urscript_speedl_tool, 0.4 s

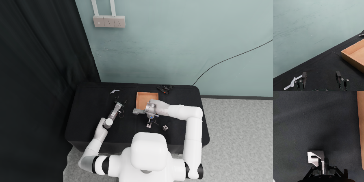R 111 1304 516, 0 100 0, 31 0 95, 6. L -133 1247 705, 37 11 92, 87 30 -38, 70. Camera 1337, 0 84 54, 100 0 0

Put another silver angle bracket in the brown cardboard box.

speedl(in_tool([0.027, 0.036, -0.110, 0.01, 0.12, -0.01]), a=5) # right
rq_move(255) # right
speedl(in_tool([0.000, 0.000, 0.000, 0.00, 0.00, 0.00]), a=5) # left
rq_move(0) # left
